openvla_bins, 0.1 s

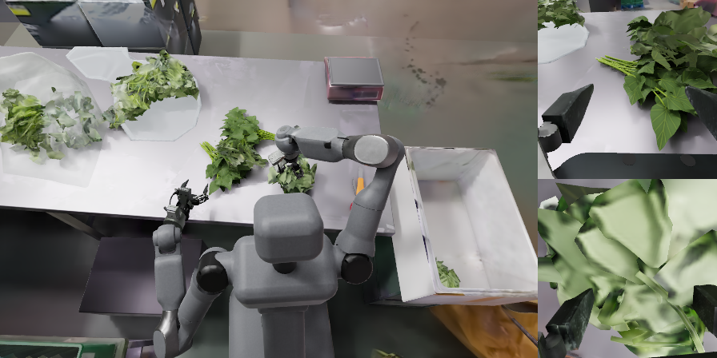R 114 -32 1332, 15 38 91, -54 -74 40, 84. L -310 14 1263, 20 -69 70, 98 19 -9, 88. Camera 1251, -1 -47 -88

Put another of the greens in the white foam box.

128 127 126 128 128 128 226 128 128 128 128 128 128 255
